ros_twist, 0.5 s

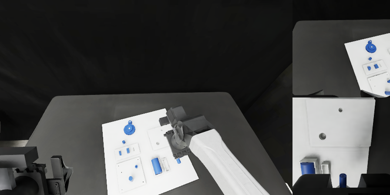R 394 -152 86, 12 2 -99, 24 -97 1, 10. L 341 243 228, 76 -2 -65, -3 -100 0, 74. Camera 269 -7 642, 63 -4 -77, -6 -100 1

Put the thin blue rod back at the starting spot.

right_twist: {linear: {x: 0.011, y: -0.060, z: -0.071}, angular: {x: -0.03, y: 0.06, z: 0.02}}
right_gripper: {position: 0.000}
left_twist: {linear: {x: 0.000, y: 0.000, z: 0.000}, angular: {x: 0.00, y: 0.00, z: 0.00}}
left_gripper: {position: 0.074}
